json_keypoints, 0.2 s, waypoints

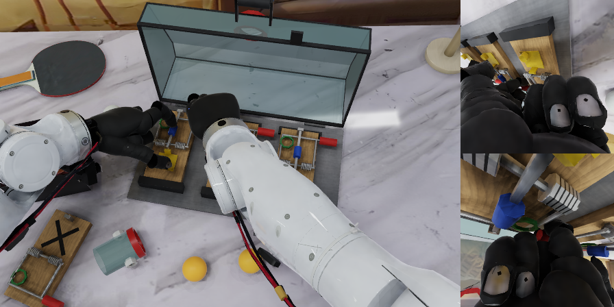R 591 76 19, 22 26 -94, -97 17 -18, 8, tips -48 -119 188, -38 -134 192, -50 -116 104, -25 -109 113, -14 -107 107. L 514 151 60, -16 -71 -69, 97 1 -23, 72, tips -44 94 214, -29 179 219, -23 116 122, -2 109 119, 11 106 111. Camera 158 -5 698, 47 4 -88, 2 -100 -4
{"right": {"points": [564.6, 44.6, 132.0, 604.3, 73.1, 21.5, 576.8, 78.1, 16.5], "thumb": [-48.5, -119.2, 187.7], "index": [-38.1, -134.4, 192.2], "middle": [-49.7, -115.7, 103.7], "ring": [-25.4, -108.5, 112.8], "little": [-14.1, -106.5, 107.5]}, "left": {"points": [532.5, 235.6, 142.8, 558.4, 151.3, 49.4, 469.1, 150.2, 70.8], "thumb": [-44.2, 94.2, 213.6], "index": [-29.2, 179.2, 218.8], "middle": [-23.3, 116.2, 121.6], "ring": [-2.4, 109.4, 119.2], "little": [11.2, 106.1, 111.3]}}

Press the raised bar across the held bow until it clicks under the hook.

{"right": {"points": [564.6, 44.7, 132.1, 600.3, 73.8, 20.8, 580.9, 77.2, 17.3], "thumb": [-49.0, -118.9, 188.0], "index": [-38.2, -134.5, 192.3], "middle": [-49.8, -115.8, 103.6], "ring": [-25.4, -108.6, 112.7]}, "left": {"points": [529.9, 236.8, 140.2, 557.4, 152.3, 46.7, 465.4, 151.3, 68.3], "thumb": [-44.1, 94.3, 213.6], "index": [-29.0, 178.9, 218.8], "little": [11.2, 106.1, 111.4]}}
